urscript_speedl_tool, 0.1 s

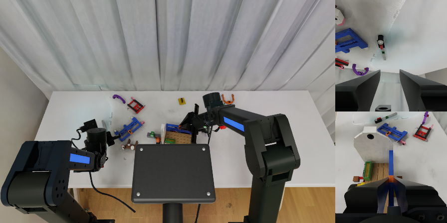R 56 732 372, -70 71 12, 17 0 99, 8. L -289 771 337, -29 71 65, -91 0 -41, 32. Camera 852, 0 85 52, 100 0 0

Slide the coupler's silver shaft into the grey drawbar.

speedl(in_tool([0.000, 0.000, 0.000, 0.00, 0.00, 0.00]), a=5) # right
rq_move(255) # right
speedl(in_tool([0.051, -0.029, 0.053, 0.00, 0.00, 0.00]), a=5) # left
rq_move(156) # left
